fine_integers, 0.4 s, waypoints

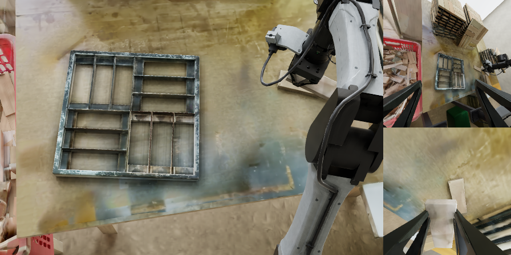R 436 -314 113, 2 0 -100, 87 -49 1, 44. L 279 309 353, 70 -35 -62, 1 -87 50, 98. Camera -2 4 852, 38 -9 -92, -3 -100 8
43596,-31438,11275,26977,15886,173,4367,27938,30901,35309,24529,2800,10061,9820

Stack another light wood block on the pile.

39230,-38371,12235,30533,7892,-287,0,27936,30890,35313,24507,2772,10077,9820
